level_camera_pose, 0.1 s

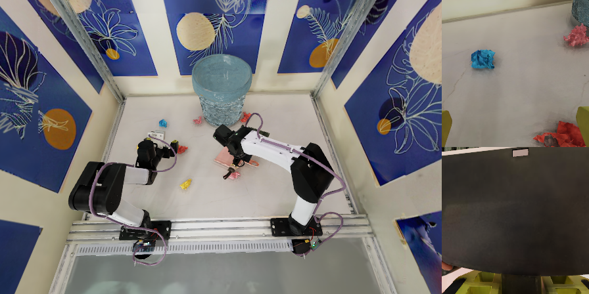R 94 753 416, 24 89 40, 87 -1 -49, 17. L -280 770 493, 8 40 91, 99 6 -12, 97. Camera 846, -1 86 51, 100 1 0
R523688354524589540587499451017 L430693373508540591599506488097

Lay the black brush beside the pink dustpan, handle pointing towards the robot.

R516685352521586546591499460000
